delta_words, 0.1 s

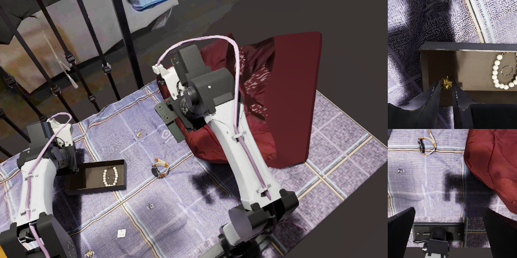R -9 631 386, -27 89 36, 79 -1 62, 87. L -398 877 372, -6 90 43, 99 0 14, 15. Camera 958, 0 86 52, 100 0 0

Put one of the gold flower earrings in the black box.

R right 0 L left 3 up 1 near 1 ccw 1 tipleft 1 close 6
